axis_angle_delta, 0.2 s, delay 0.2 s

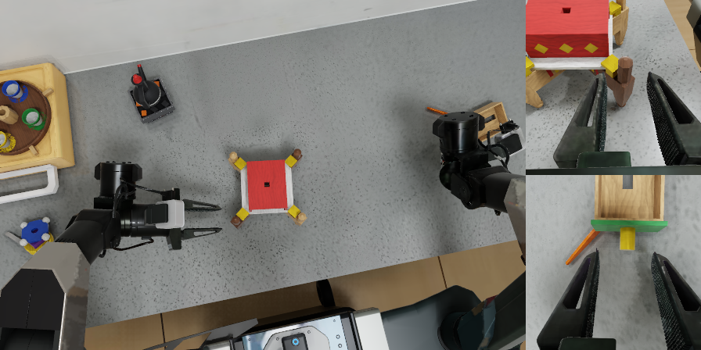R 362 -423 67, 45 -54 -72, -89 -24 -38, 38. L 296 100 123, -14 -93 -35, -99 15 0, 30. Camera 199 27 902, 20 -4 -98, -20 -98 0

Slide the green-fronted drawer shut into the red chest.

right position: 0.8 -1.0 -2.4; rotation: -0.07 0.47 -0.88 0.5; gripper: 3.7
left rotation: -0.01 -0.76 -0.65 0.1; gripper: 3.2
